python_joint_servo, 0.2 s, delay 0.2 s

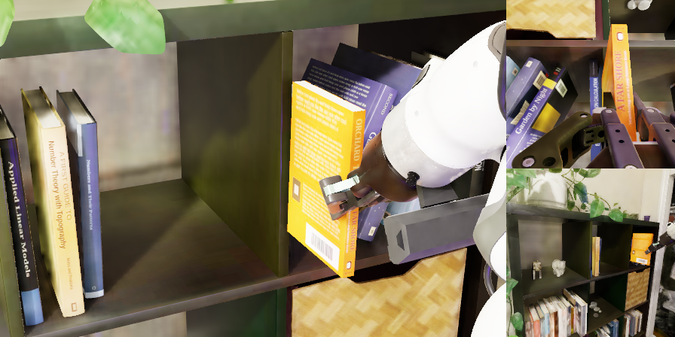R joints -60 -16 29 -161 -66 212 46, 482 -80 160, 74 0 -67, 1 100 1, 18. Camera -198 371 532, 83 -41 -37, -44 -90 0
arm.servo_j([-1.056, -0.280, 0.511, -2.809, -1.153, 3.695, 0.796])
arm.gripper.move(0.018)

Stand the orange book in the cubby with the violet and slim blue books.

arm.servo_j([-1.160, -0.032, 0.478, -2.657, -1.213, 3.702, 0.607])
arm.gripper.move(0.000)
